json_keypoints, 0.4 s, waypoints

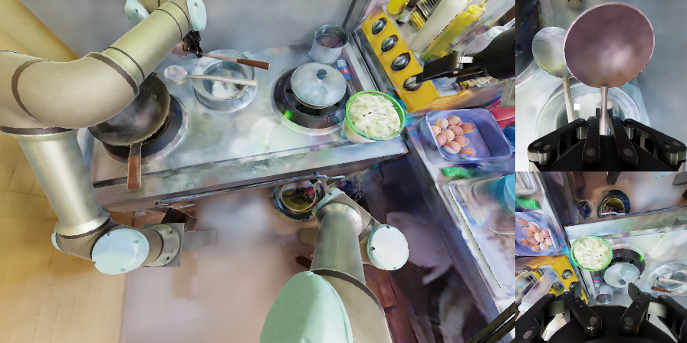R 374 -433 419, 48 -2 -88, -1 100 -2, 88. L 814 236 154, 12 -16 -98, 96 -24 16, 15. Camera 54 -22 740, 31 1 -95, -2 -100 -1
{"right": {"points": [316.8, -431.2, 523.8, 374.9, -487.2, 419.9, 374.1, -379.6, 417.3]}, "left": {"points": [799.4, 255.7, 271.2, 830.9, 231.9, 156.5, 797.1, 240.4, 150.9]}}

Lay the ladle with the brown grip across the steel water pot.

{"left": {"points": [823.1, 232.3, 224.9, 849.6, 210.6, 109.5, 830.4, 215.3, 106.0]}}
